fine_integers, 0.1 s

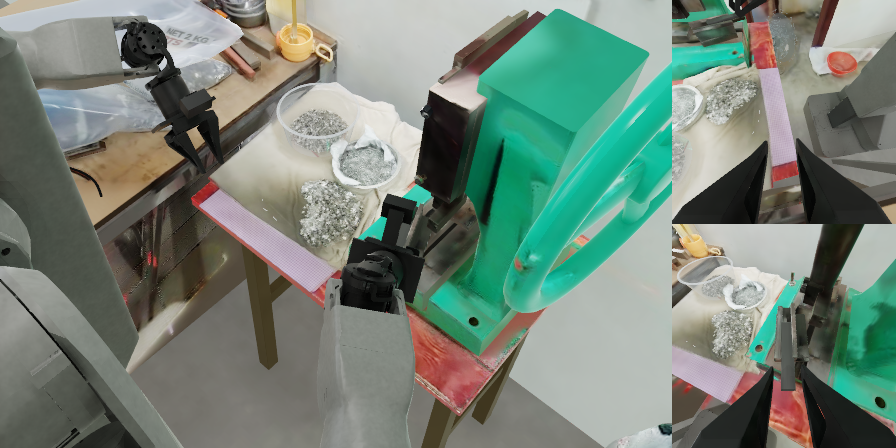R 510 -159 111, 70 32 -63, 40 -91 -1, 33. L 445 182 106, -11 -76 -65, -99 14 1, 33. Camera -7 -512 1004, 45 41 -80, 69 -73 1
50950,-15889,11095,-26284,-5510,-12392,3271,44466,18167,10560,15682,-17969,7225,3320

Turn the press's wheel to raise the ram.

48934,-17171,12553,-26386,-5304,-12456,3350,44481,18170,10552,15683,-17970,7225,3426
